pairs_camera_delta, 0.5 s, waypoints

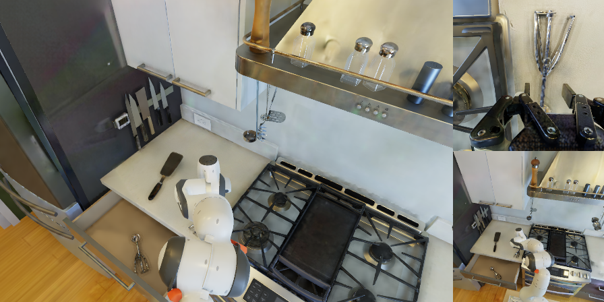R -70 275 1314, -1 71 70, -79 -44 43, 55. Camera 1164, 0 -71 -70

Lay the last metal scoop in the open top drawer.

position x=+4 y=+13 z=+15 rotation rx=-0.5 ry=+0.2 rz=-0.3 grip=-1
